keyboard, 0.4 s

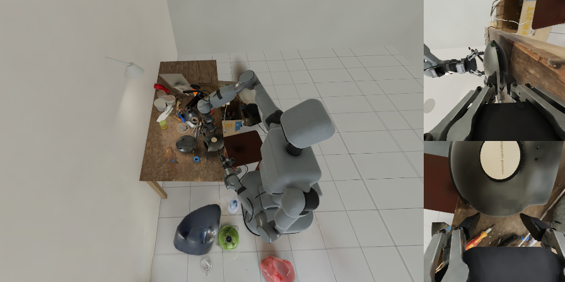R -25 1233 827, 9 98 -16, -92 2 -40, 86. L 46 1226 669, -34 19 92, 9 98 -16, 13. Camera 1274, -1 85 53, 100 1 0

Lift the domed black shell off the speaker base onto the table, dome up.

R> d1 f1 s3 x1 L> a2 w3 x1
